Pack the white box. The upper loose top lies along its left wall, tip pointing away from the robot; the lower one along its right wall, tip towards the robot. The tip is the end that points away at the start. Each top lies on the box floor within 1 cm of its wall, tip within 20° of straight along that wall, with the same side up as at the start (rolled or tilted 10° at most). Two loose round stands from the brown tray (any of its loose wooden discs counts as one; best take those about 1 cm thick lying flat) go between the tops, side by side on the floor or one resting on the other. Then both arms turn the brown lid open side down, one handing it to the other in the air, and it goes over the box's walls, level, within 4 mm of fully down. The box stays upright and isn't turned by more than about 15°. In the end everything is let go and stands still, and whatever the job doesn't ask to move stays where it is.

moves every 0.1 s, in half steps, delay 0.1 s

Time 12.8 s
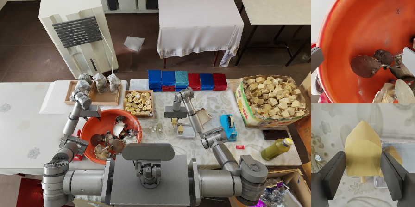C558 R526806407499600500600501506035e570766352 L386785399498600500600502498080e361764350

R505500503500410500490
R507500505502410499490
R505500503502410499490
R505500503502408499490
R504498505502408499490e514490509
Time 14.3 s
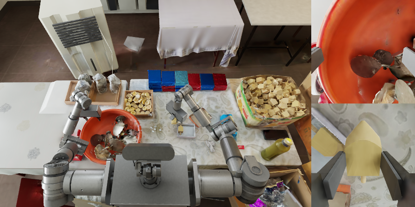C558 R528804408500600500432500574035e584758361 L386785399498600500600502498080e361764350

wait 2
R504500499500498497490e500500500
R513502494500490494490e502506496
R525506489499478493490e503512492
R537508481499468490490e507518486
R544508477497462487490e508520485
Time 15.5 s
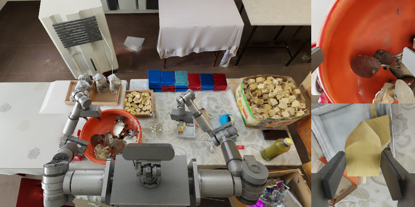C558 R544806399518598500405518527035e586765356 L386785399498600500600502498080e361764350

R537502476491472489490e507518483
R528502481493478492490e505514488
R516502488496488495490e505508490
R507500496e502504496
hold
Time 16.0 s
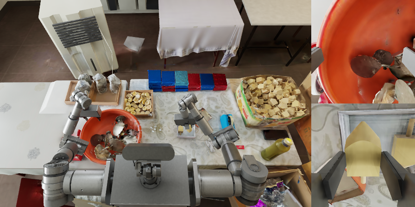C558 R552806395526597499404526506035e588768352 L386785399498600500600502498080e361764350

hold
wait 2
R510508496
R519514494
R519514491
R514518495
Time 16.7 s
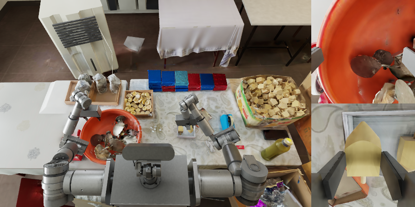C558 R554808394526596498404526506035e589770351 L386785399498600500600502498080e361764350

R513524499
R514526498
R514526498
R511524498
R511520498
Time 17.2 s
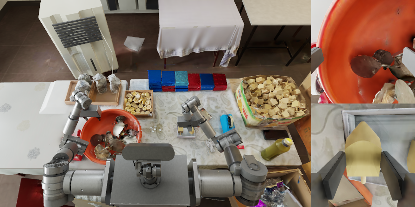C558 R557813393526597499404526506035e592772348 L386785399498600500600502498080e361764350

R510518499
R507510499500502500514
R502504499500502500511e511496504
Re510496505
hold
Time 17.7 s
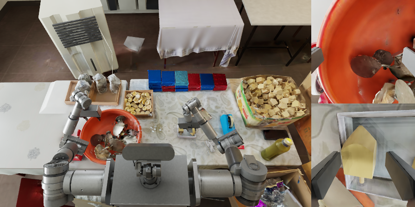C558 R558817392526597498404526507046e594773347 L386785399498600500600502498080e361764350

hold
hold
R500470500500500500508
R500440500500500500508
R498456504510530499500
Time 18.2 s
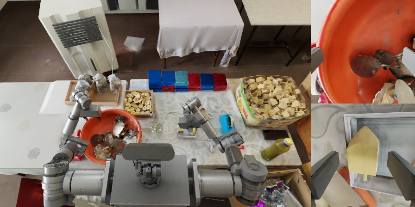C558 R559813392527596497404527507052e594773348 L386785399498600500600502498080e361764350

R498486504518560500500
R496500498518568500500
R497502497518570500500
R496502498518570500500
R496502498517568501500
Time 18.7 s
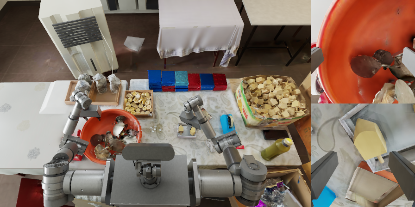C558 R561809394527596499425522562053e590773347 L386785399498600500600502498080e361764350

R495494497508538501500
R496488495501508502500
R497492500
hold
hold
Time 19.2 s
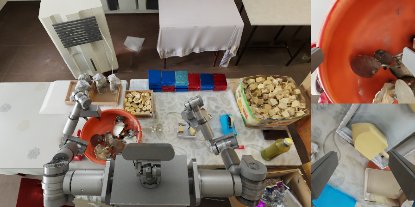C558 R560808393526596498441518579053e586775345 L386785399498600500600502498080e361764350

hold
L511500512503496497500e511502504
L541504547508482491500e540506513
L576506587514468483500e576508524
L604504616518460479500e607506531
L619502624520458477500e625500531
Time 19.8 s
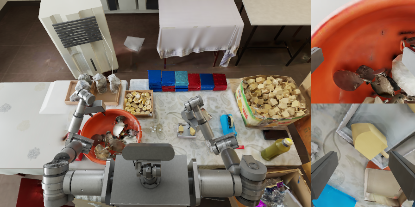C558 R560808393526597498441518579053e586775345 L395787412505600507599494515080e371765353

L624500617517460477500e633494527
L617498600513466481500e625486521
L597496575509476486500e601482515
L565494544506488492500e565488507
L530496516e527494503
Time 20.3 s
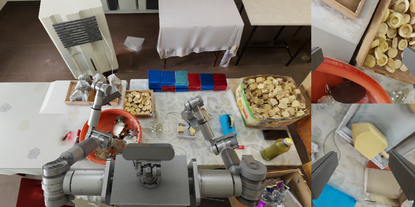C558 R560808393526597498441518579053e586775345 L421787438515596524587476542080e398763359

L510498502
hold
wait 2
L510502502500506503500e498496504
L536506505501526510500e496484514
L565512504499550520500e495470525
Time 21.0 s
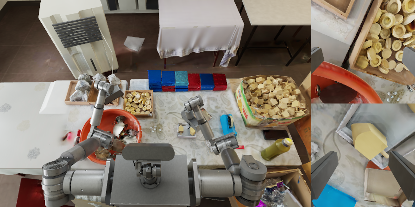C558 R560808393526597498441518579053e586775345 L425787440516596524589476539080e401761360

L579524500497566530500e495456536
L574538494493572535500e493448541
L552552486490572540500e495444539
L522556486487566540500e498444537
L497554487488554537500e497452530
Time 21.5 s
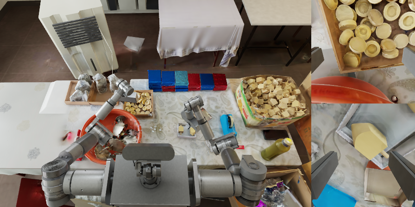C558 R560808393526597498441518579053e586775345 L444797437499599512598503478080e400751368

L482540492491538529500e496462522
L483524496495522518500e496476514
L489508499498508507500e500490506
L496500501
hold
